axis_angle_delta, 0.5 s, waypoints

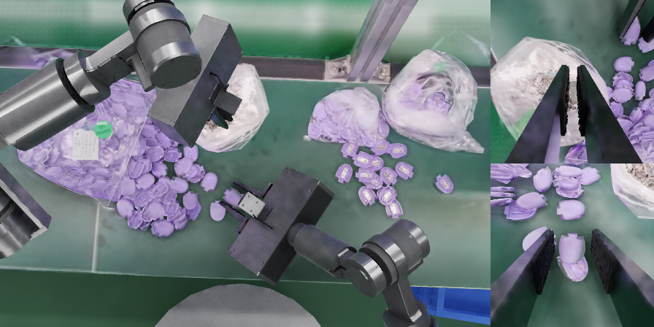R 400 17 20, 39 57 -72, 85 -52 5, 34. L 515 42 95, -14 -24 -96, -91 40 3, 6. Camera 263 -8 1041, 19 1 -98, 5 -100 0

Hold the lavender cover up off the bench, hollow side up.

right position: -0.1 0.0 0.6; gripper: 2.0
left position: 0.1 0.2 -0.1; rotation: 0.15 0.03 -0.99 0.4; gripper: 0.0
